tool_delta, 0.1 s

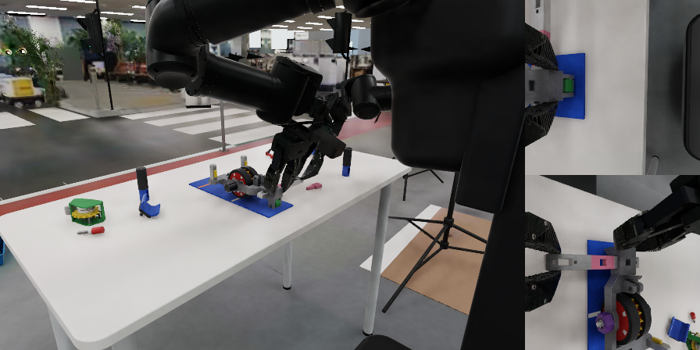R 109 349 960, -48 70 -52, -73 1 68, 22. L 38 350 847, -22 96 20, -68 0 -73, 40. Camera 403, 0 34 94, 100 0 0

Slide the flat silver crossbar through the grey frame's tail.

R514500514500500500478 L500500500500500500460
